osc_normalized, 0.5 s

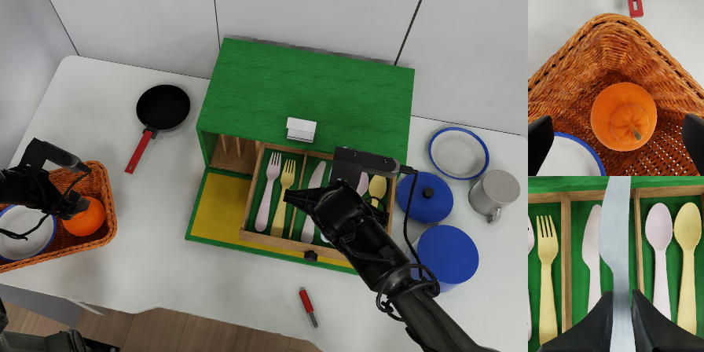R 330 -106 242, 45 -2 -89, -6 -100 -1, 14. L 290 413 135, 34 -18 -92, -29 -95 8, 98. Camera 12 -48 990, 42 8 -91, 20 -98 0

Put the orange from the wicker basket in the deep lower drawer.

[0.000, 0.000, 0.000, 0.000, 0.000, 0.000, 1.00, -0.120, 0.005, -0.073, -0.073, -0.008, -0.028, -1.00]
